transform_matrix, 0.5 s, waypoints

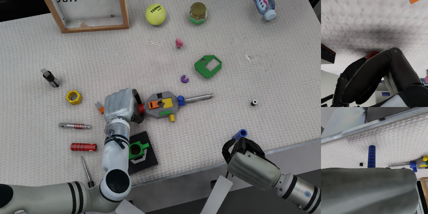R 243 -175 92, 63 -22 -74, 31 95 -1, 31, tips -17 95 112, -33 122 134, -29 87 77, -41 86 60, -60 81 54. L 410 59 15, -1 -71 -71, 100 -1 0, 28, tips 16 94 111, 42 117 138, 36 84 80, 49 85 63, 64 81 53. Camera 154 62 770, 31 -8 -95, -22 -98 0
right matrix: -0.706 0.315 0.635 0.243 0.225 0.949 -0.220 -0.175 -0.672 -0.012 -0.740 0.092; gripper: 0.031; thumb: -0.017 0.095 0.112; index: -0.033 0.122 0.134; middle: -0.029 0.087 0.077; ring: -0.041 0.086 0.060; little: -0.060 0.081 0.054
left matrix: 0.006 1.000 -0.005 0.410 0.707 -0.008 -0.707 0.059 -0.707 0.001 -0.707 0.015; gripper: 0.028; thumb: 0.016 0.094 0.111; index: 0.042 0.117 0.138; middle: 0.036 0.084 0.080; ring: 0.049 0.085 0.063; little: 0.064 0.081 0.053

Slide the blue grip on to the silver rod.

right matrix: -0.680 0.294 0.672 0.241 0.205 0.956 -0.210 -0.184 -0.704 -0.005 -0.710 0.079; gripper: 0.039; thumb: -0.017 0.096 0.111; index: -0.032 0.122 0.134
left matrix: 0.005 1.000 -0.004 0.411 0.709 -0.007 -0.705 0.061 -0.705 0.001 -0.709 0.015; gripper: 0.000
